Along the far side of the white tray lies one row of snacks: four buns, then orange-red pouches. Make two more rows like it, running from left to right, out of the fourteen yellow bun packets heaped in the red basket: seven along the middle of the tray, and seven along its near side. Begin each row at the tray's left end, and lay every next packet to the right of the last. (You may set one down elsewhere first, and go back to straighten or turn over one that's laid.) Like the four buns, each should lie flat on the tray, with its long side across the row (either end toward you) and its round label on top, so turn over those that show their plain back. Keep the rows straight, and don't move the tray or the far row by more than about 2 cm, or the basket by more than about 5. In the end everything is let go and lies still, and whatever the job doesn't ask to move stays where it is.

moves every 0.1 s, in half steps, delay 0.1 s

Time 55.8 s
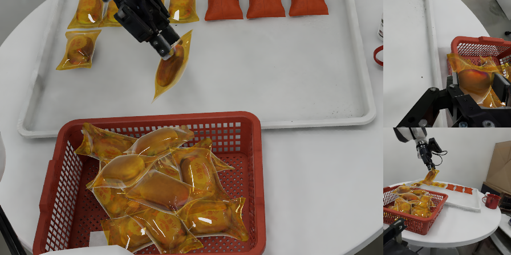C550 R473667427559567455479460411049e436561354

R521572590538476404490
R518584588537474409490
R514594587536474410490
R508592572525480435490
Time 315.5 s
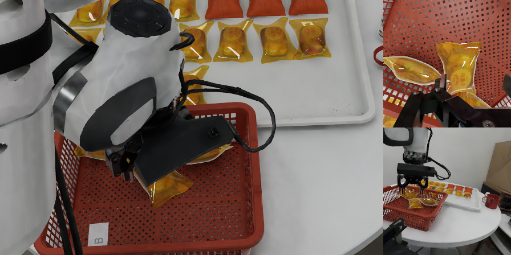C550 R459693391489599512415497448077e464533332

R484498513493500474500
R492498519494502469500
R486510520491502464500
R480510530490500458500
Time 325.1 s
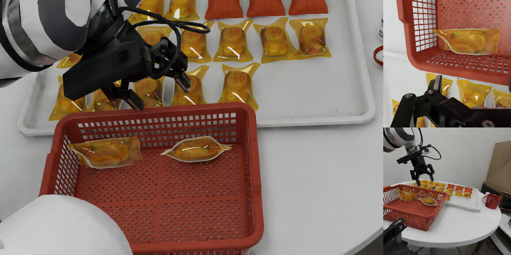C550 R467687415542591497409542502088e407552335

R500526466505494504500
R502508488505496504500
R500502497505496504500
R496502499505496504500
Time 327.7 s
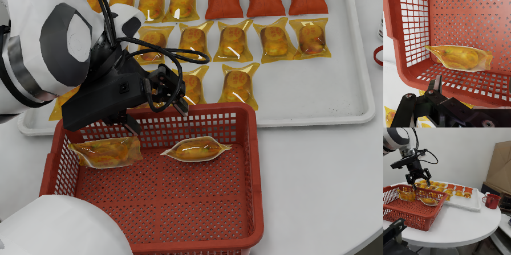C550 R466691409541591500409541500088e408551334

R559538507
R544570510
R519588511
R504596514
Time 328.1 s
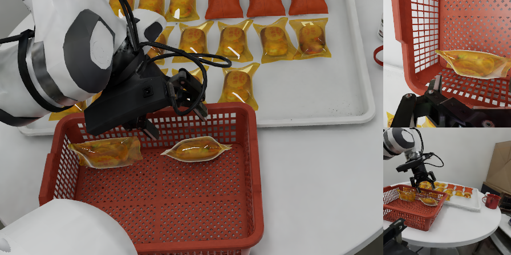C550 R474696408540591499408540499088e412553339

R497576516
R496556517
R497534519506502499500
R497518519507504501500
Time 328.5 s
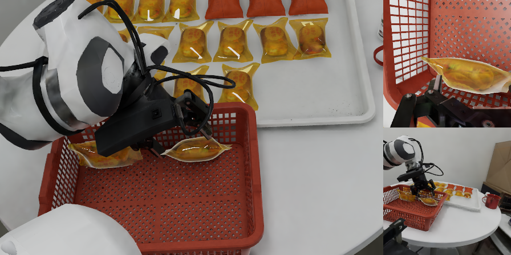C550 R474706408541591498409541496088e412560344

R508512512507506501500
R520510507506506502500
R528510495506506502500
R533508486504504501500
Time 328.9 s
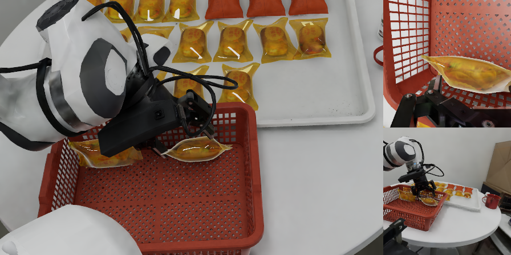C550 R476707408541591499409541496088e413561345

R531506472
R528502461
R523500454
R521498450
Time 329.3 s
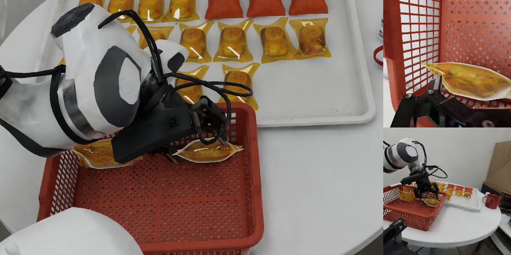C550 R481708405542591499409542497088e415562346

R519496449505502504500
R518494450505502504500
R509490464505502507500
R501486477505504507500
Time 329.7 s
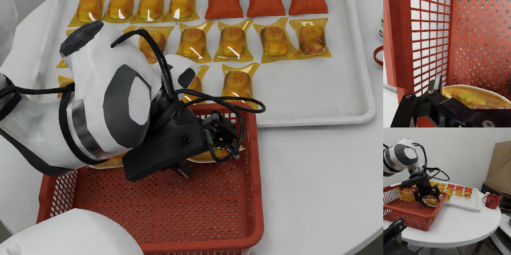C550 R486709398543590499410543497088e416562347

R481474489505504507500
R464464496505504507500
R464438496506508508500
R471412494508512509500
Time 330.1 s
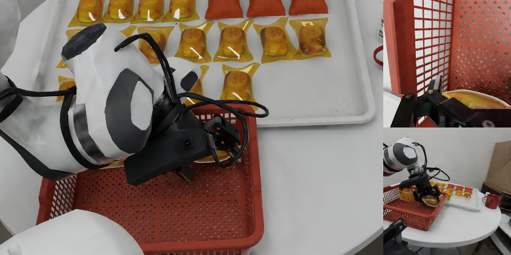C550 R485708397542591500409542497088e417559346

R481404489519532518479
R483406486528552529479
R484428482533566538482
R486446483535574542492
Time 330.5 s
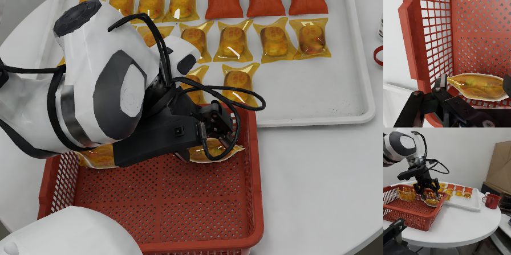C550 R484698398538593504408537512071e420551342

R486462488535578545500
R488470495537578546500e648428478
R488474498534580547500e651438475
R492474501531580547500
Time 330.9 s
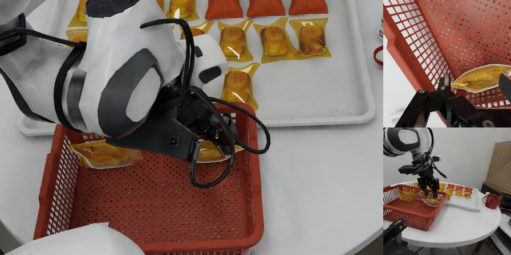C550 R483695397520598508414514548067e436541340

R495472503527582546500
R498474506523580545500
R496480507518578544500
R497488510514574543500e608492470
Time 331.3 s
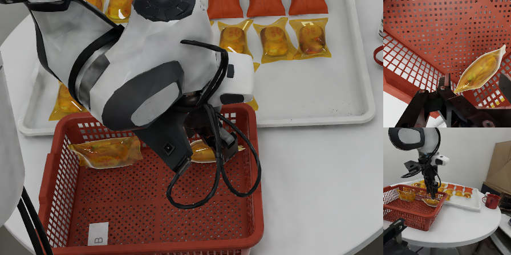C550 R483693398502599516438489578067e457536337

R495494509508552530500e576498480
R495496506505532519500
R492498504501520511500
R483500502501512508500
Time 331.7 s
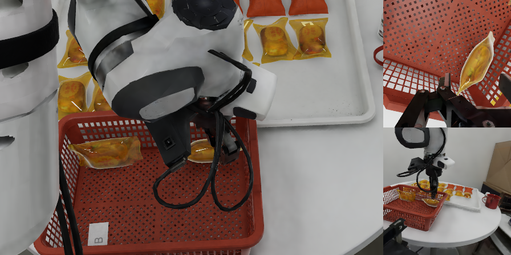C550 R485692399493597522459477588068e469536334

R480502502501510506500
R484502500501510506500
R493502499500508503500
Re493500502
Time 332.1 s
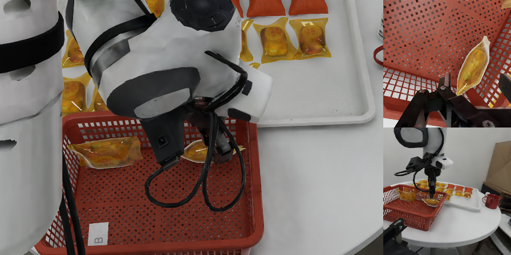C550 R482692399491597522462476589068e470536334

R504502498
hold
hold
hold
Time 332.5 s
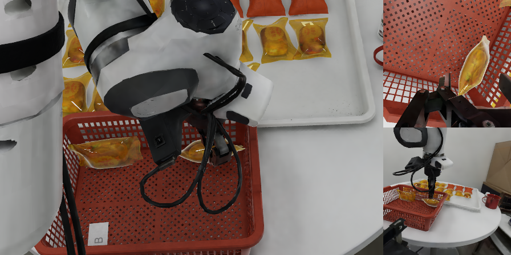C550 R482692399491597523466476591068e470536334

hold
hold
hold
hold
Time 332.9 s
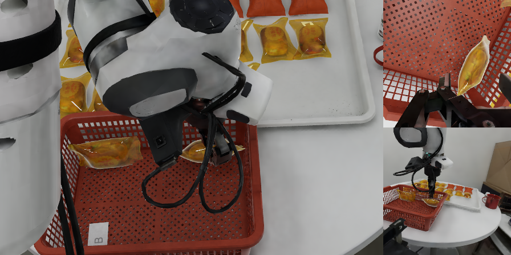C550 R482692399492597523464476590068e469536334

hold
hold
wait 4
R499504504504510508486
R502510507510518513486
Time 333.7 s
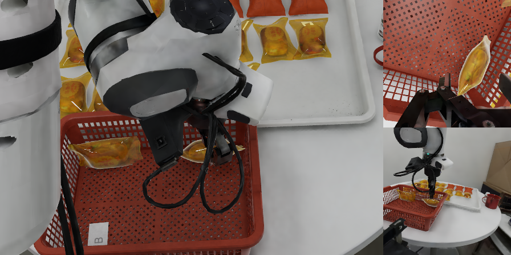C550 R482692399492597523464476590066e470536334

R504514511513526519488
R515518513515528520500
R522516511511522515500
R520518514511522515500
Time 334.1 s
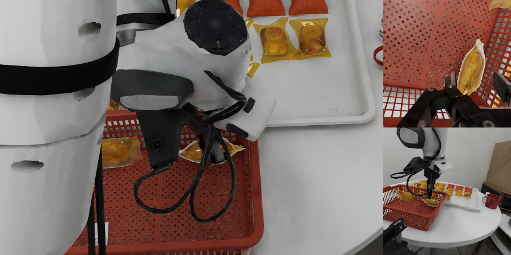C550 R481693399485594529477468592053e482539332

R514518514512526517500
R507514514510520513500
R507516516510522516500
R512518520513524519500e621602436
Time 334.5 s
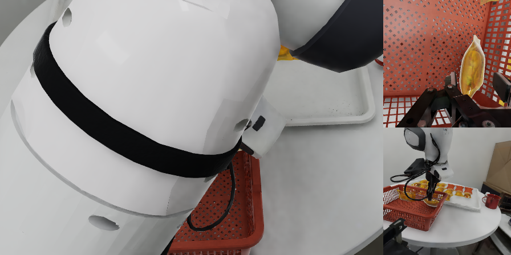C550 R483695400481592535490463592053e503549325

R507510519510518513500
R503502515506514508500
R499492507502508501500e523524485
R499484510501506498500e509508492
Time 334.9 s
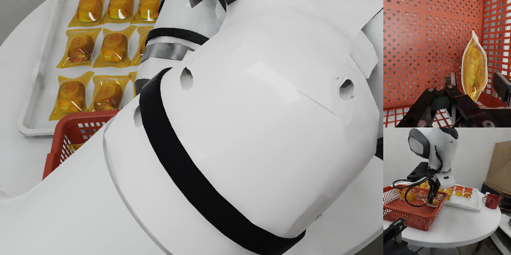C550 R484699401476588540499459591053e515560319

R502482510501504496500
R509484508501504496500
R510488503
R507492501
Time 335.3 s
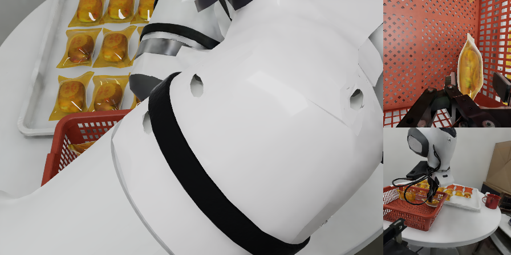C550 R483698402477588541500458591053e515561319

R504496498
hold
R498502496
R495502496
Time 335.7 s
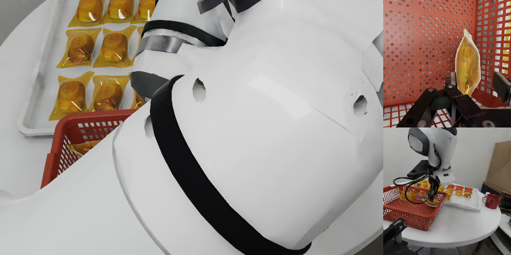C550 R484697402478588541501458591053e516561318

R495502496
R497500497
hold
hold
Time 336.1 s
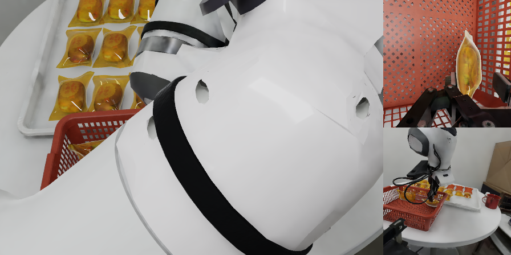C550 R484697402478588541501458591053e516561318

hold
R499504502
R497510503
R498512506
R495516509
R495518512
R497518516e497512516
R497520519e495512519
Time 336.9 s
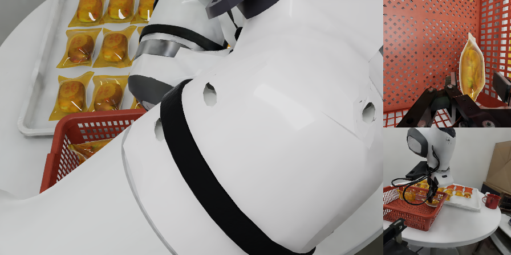C550 R483698402478589541502459591053e517563318

R500522518
R498522514
R498524514
R500526516
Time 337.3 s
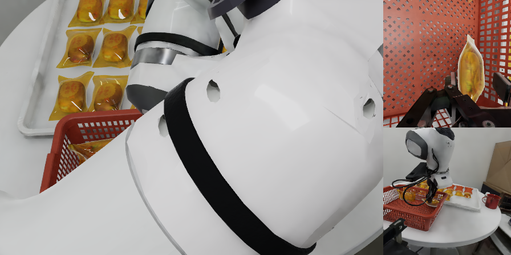C550 R482700403477588541502458591053e517564319

R504526517
R503528518
R505530519e492518525
R505528519e491514526
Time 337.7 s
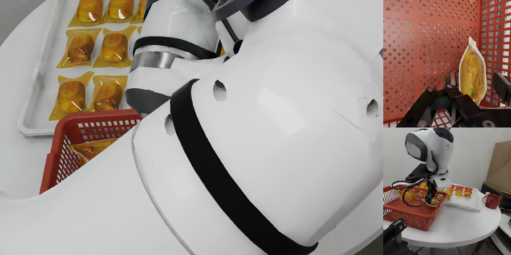C550 R481702404477588541502458591053e517566320

R503528518
R500526518
R502524520
R505526519
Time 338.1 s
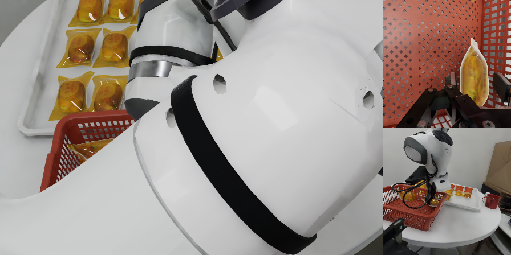C550 R480704405477588541502458591053e517567322

R505528519
R506528518
R506524515
R506520515e491508521
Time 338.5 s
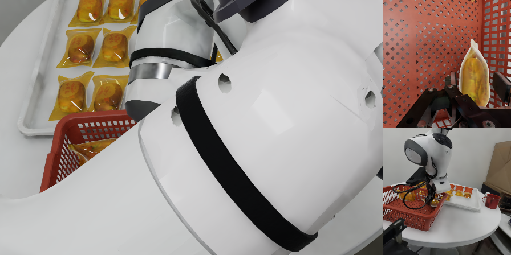C550 R480706406477588541502458591053e517569323

R507516514e490504518
R507514511
R505512509
R508510509
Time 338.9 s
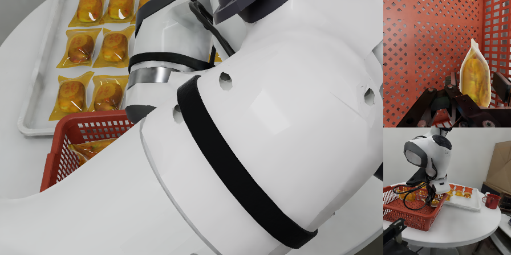C550 R480707406477588541502458591053e517570324

R506510508
R503506505
R501504506
R499500502
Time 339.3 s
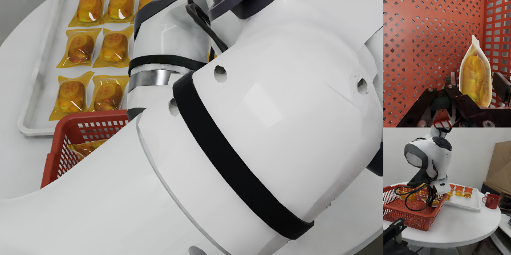C550 R481708407479589541501458591053e516570325

hold
hold
hold
R498500499502500501460
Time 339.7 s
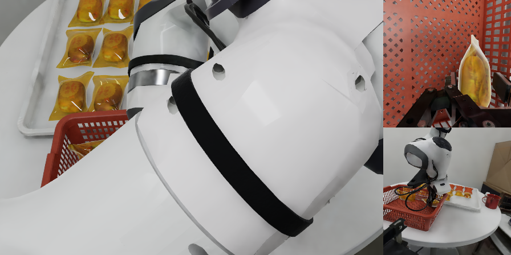C550 R481708407479589541501458591053e516570326

R498500499502500501460
R498500499502500501460
R498500496500500503460
R498500496499500502460
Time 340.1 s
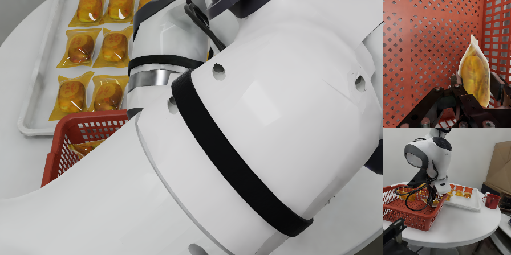C550 R481708408479589541501458591040e516570326

R498500496499500502460
R498500496500500500460
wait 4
R498494493
R496488489
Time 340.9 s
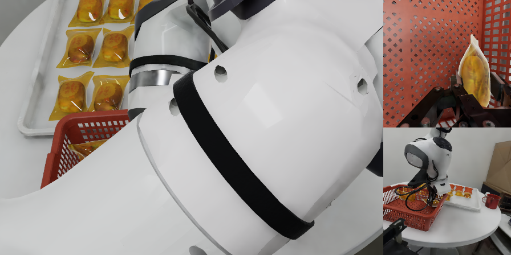C550 R481708407478588541501458591040e516570325

R495470488
R493454489
R495426491
R497402487e446378481
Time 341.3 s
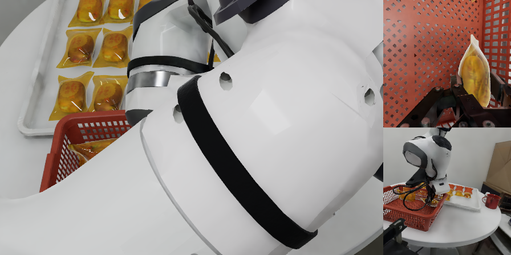C550 R479706406477588542502458591040e516569323

R498390483e429358480
R499386479
R501410480
R504438483
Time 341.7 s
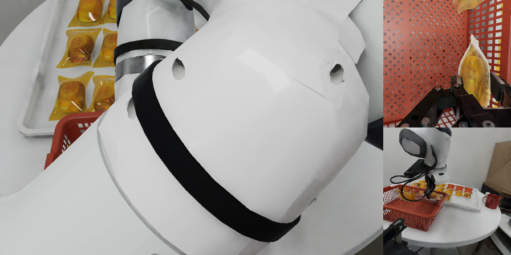C550 R478695406477587542502457590040e512558321

R504462485
R503478490
R503484497
R503484500
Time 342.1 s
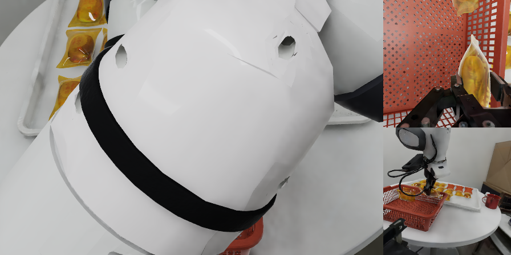C550 R478691403478588541501458591040e508550320

R505484504
R503486503
R500490503
R496494502
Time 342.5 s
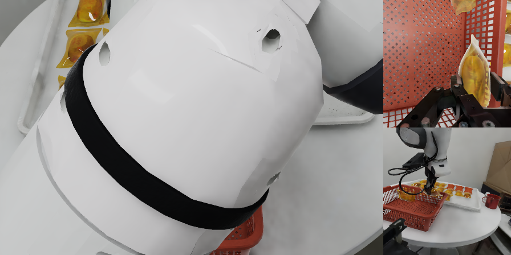C550 R479689403478588541501458591040e506548319

R496500502
R497502500
R500504500
R503504500
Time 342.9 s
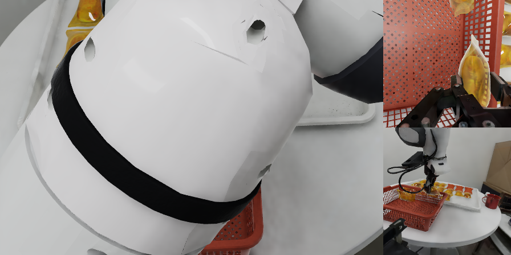C550 R478688404478589541501458591040e505547319

R503504500
R503504500
R503504500
R503504500
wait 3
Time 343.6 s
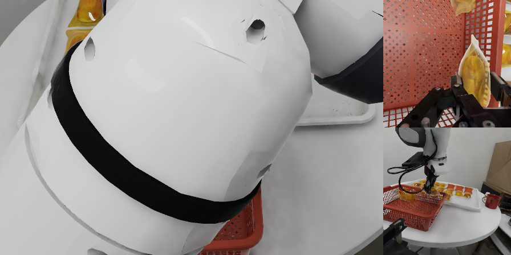C550 R479688403479589541501458591040e505546319

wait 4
R520476498502492501490
R541448495502486501490
R588428488506474499490
R629410482509464495490e405390439
R661416475512456492490
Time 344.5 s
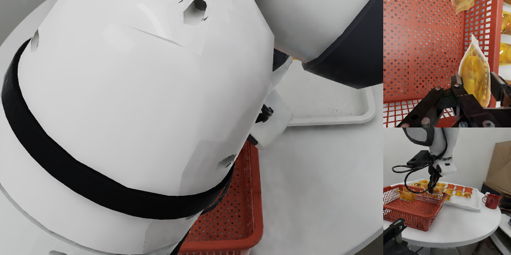C550 R484685403473587541497457590040e501541316

R674434466514450493490
R679468459514448496490
R678498461515446497490
R655552470518444500490
